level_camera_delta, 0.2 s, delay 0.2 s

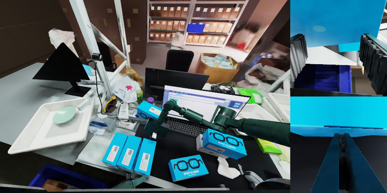R 39 729 299, -32 91 -27, -93 -25 26, 0. L -22 746 76, 87 27 41, 34 -94 -9, 51. Base. Camera 810, 0 70 72, 100 0 0

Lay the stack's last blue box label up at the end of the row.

R497502500500499500500 L500501501501500499499 B500500500
